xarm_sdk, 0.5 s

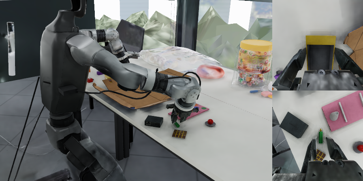R 249 -320 20, 15 43 -89, 95 -32 0, 25. L 372 192 23, 31 -10 -95, -29 -96 0, 70. Camera -351 -951 479, 52 77 -37, 83 -56 -1
right.set_servo_cartesian([248.6, -319.7, 19.8, 179.9, -27.1, 71.3])
right.set_gripper_position(248)
left.set_servo_cartesian([371.7, 192.0, 23.3, 179.9, -19.0, -16.8])
left.set_gripper_position(694)

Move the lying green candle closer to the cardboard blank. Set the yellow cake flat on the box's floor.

right.set_servo_cartesian([235.0, -308.8, 62.5, 177.4, -40.5, 54.7])
right.set_gripper_position(746)
left.set_servo_cartesian([336.1, 186.7, 107.1, 178.9, -20.9, -41.1])
left.set_gripper_position(564)
